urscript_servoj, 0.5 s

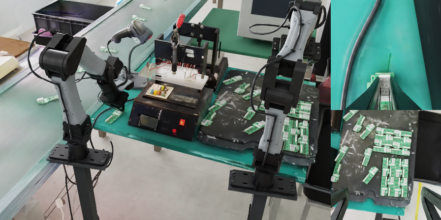R joints -14 76 98 -83 -6 -11, 275 -361 313, 49 -2 -87, -2 -100 1, 98. L joints -9 82 35 -19 4 9, 286 251 22, 38 -14 -91, -32 -95 1, 14. Camera -876 -176 883, 80 17 -58, 21 -98 0
servoj([-0.2387, 1.3326, 1.7185, -1.4520, -0.0982, -0.1935]) # right
rq_move(0) # right
servoj([-0.1596, 1.4338, 0.6113, -0.3334, 0.0731, 0.1509]) # left
rq_move(219) # left

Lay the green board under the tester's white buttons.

servoj([-0.1688, 1.4004, 0.6406, -0.3580, 0.0082, 0.0017]) # left
rq_move(255) # left
